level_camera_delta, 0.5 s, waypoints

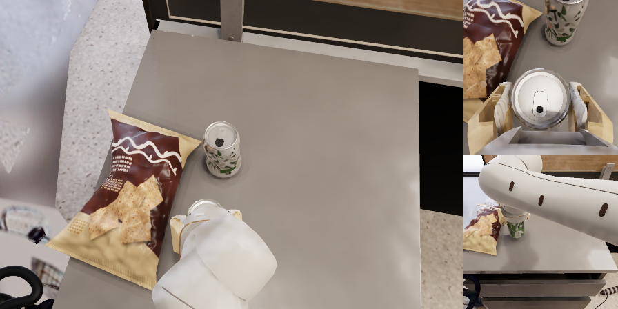R -35 662 230, -7 82 57, 99 1 12, 74. Camera 752, 1 89 46, 100 -1 0

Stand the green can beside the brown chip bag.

R501515500500500500459
